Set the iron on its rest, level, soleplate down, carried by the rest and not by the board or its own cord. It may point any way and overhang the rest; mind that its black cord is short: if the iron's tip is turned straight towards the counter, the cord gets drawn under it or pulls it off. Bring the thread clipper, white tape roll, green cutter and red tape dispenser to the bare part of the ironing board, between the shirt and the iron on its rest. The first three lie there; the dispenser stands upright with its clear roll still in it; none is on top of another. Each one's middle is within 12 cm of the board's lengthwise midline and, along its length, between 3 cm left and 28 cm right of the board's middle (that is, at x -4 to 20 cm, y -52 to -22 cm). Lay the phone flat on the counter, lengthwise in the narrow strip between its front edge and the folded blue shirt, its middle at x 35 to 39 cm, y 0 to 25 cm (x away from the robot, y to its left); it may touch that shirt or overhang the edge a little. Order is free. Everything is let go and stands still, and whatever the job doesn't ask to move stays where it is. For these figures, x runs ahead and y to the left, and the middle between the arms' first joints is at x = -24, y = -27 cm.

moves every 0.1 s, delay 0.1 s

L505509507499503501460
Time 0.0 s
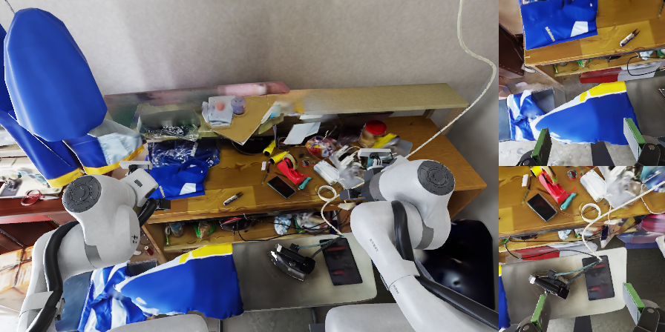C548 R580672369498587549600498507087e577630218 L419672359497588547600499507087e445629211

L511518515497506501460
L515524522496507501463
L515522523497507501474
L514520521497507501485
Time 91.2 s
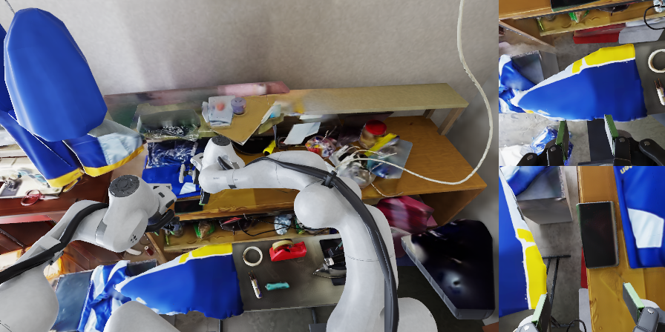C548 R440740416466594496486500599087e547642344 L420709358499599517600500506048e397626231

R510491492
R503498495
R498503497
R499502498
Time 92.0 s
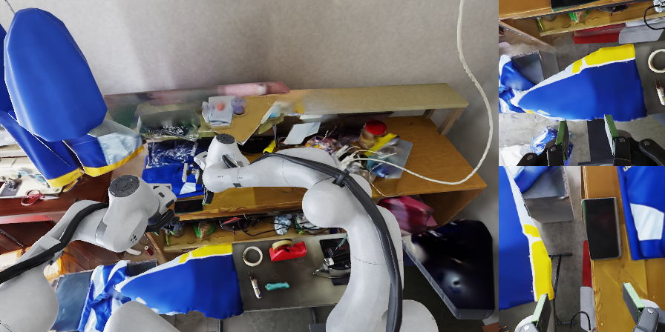C548 R443736413466594495486500599087e551637342 L420709358499599517600500506048e397626231

hold
hold
hold
hold
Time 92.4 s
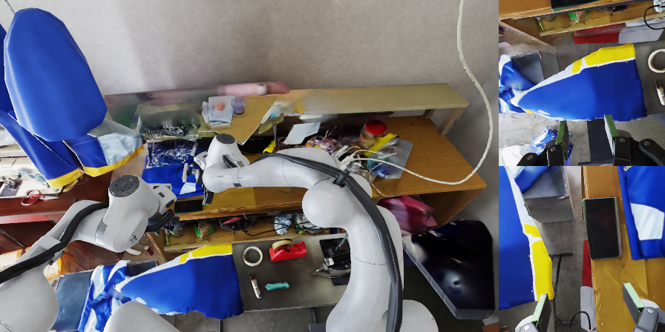C548 R443736413466594495486500599087e551637342 L420709358499599517600500506048e397626231

hold
hold
hold
hold
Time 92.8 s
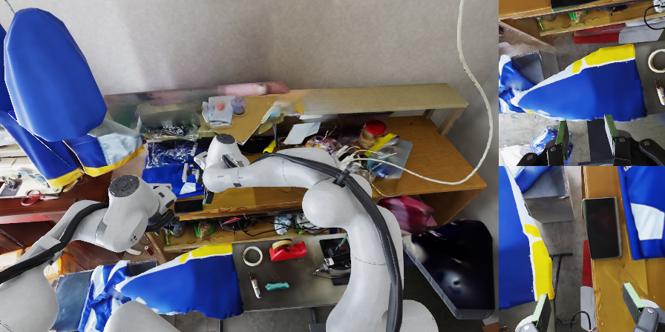C548 R444736413466594495486500599087e551637342 L420709358499599517600500506048e397626231

done
